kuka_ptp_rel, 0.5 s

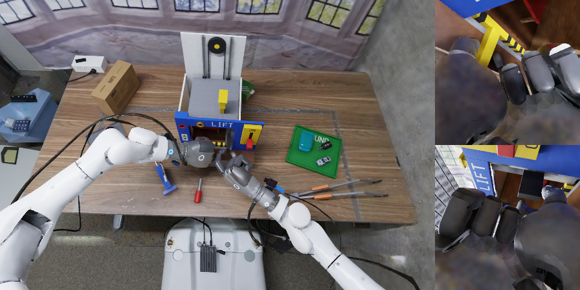R joints -64 -45 -34 -105 -139 -25 -22, 482 -37 153, 98 13 -12, 3 -79 -61, 33, tips -54 -138 239, -50 -180 238, -21 -141 139, -5 -146 136, 10 -156 126. L joints 18 51 52 -107 107 -49 17, 511 57 93, 67 -5 -74, -7 -100 0, 30, tips -47 143 228, -46 183 227, -19 147 133, 2 149 132, 19 156 121. Camera 150 12 880, 44 -1 -90, 1 -100 2

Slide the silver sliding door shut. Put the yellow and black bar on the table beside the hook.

R: PTP_REL {A1 2.08, A2 1.07, A3 -0.30, A4 1.86, A5 0.63, A6 0.72, A7 -0.93}
R: GRIP(34.8)
L: GRIP(32.9)
